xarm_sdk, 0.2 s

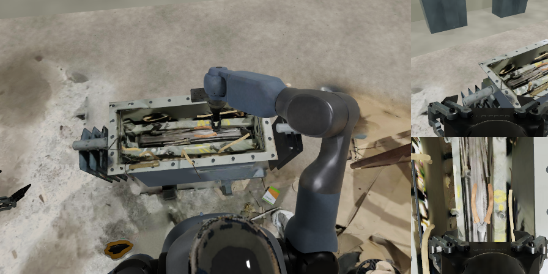R 512 -55 675, 1 0 -100, 100 -8 1, 98. L 300 569 909, 70 -39 -60, -49 -87 0, 103. Camera 85 34 1658, 34 -4 -94, -12 -99 0
right.set_servo_cartesian([512.2, -55.2, 675.3, 179.5, 0.1, 85.4])
right.set_gripper_position(806)
left.set_servo_cartesian([300.4, 568.9, 908.7, -179.9, -52.9, -29.4])
left.set_gripper_position(850)

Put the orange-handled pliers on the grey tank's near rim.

right.set_servo_cartesian([508.3, -53.4, 637.1, 180.1, 0.1, 85.0])
right.set_gripper_position(641)
